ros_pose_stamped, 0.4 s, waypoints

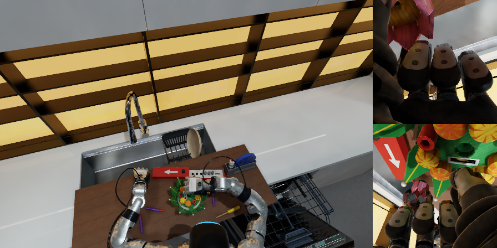R 252 56 161, -3 20 -98, -1 -98 -19, 7, tips 15 -96 139, 11 -113 137, 12 -90 92, 28 -90 92, 44 -95 87. L 351 295 77, -1 17 -99, 100 8 0, 47, tips -11 83 139, -11 144 136, 0 97 84, 14 99 85, 28 102 82. Camera -56 61 1038, 63 1 -78, 1 -100 -1
right_pose: {position: {x: 0.2525, y: 0.0561, z: 0.1609}, orientation: {x: -0.995, y: 0.004, z: 0.015, w: 0.098}}
right_gripper: {position: 0.0073}
right_thumb: {thumb_x: 0.0155, thumb_y: -0.0960, thumb_z: 0.1394}
right_index: {index_x: 0.0114, index_y: -0.1132, index_z: 0.1370}
right_middle: {middle_x: 0.0117, middle_y: -0.0904, middle_z: 0.0922}
right_ring: {ring_x: 0.0281, ring_y: -0.0902, ring_z: 0.0923}
right_little: {little_x: 0.0438, little_y: -0.0945, little_z: 0.0873}
left_pose: {position: {x: 0.3511, y: 0.2949, z: 0.0769}, orientation: {x: -0.676, y: -0.732, z: -0.058, w: 0.062}}
left_gripper: {position: 0.0466}
left_thumb: {thumb_x: -0.0106, thumb_y: 0.0832, thumb_z: 0.1385}
left_index: {index_x: -0.0114, index_y: 0.1443, index_z: 0.1361}
left_middle: {middle_x: 0.0002, middle_y: 0.0970, middle_z: 0.0841}
left_ring: {ring_x: 0.0136, ring_y: 0.0986, ring_z: 0.0847}
left_little: {little_x: 0.0284, little_y: 0.1017, little_z: 0.0818}

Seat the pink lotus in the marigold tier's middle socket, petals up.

right_pose: {position: {x: 0.2085, y: -0.0164, z: 0.1841}, orientation: {x: -0.945, y: 0.073, z: 0.150, w: 0.282}}
right_gripper: {position: 0.0080}
right_thumb: {thumb_x: 0.0155, thumb_y: -0.0961, thumb_z: 0.1394}
right_index: {index_x: 0.0114, index_y: -0.1131, index_z: 0.1369}
left_pose: {position: {x: 0.3462, y: 0.2851, z: 0.1855}, orientation: {x: -0.692, y: -0.717, z: -0.057, w: 0.067}}
left_gripper: {position: 0.0441}
left_thumb: {thumb_x: -0.0106, thumb_y: 0.0830, thumb_z: 0.1386}
left_index: {index_x: -0.0116, index_y: 0.1448, index_z: 0.1361}
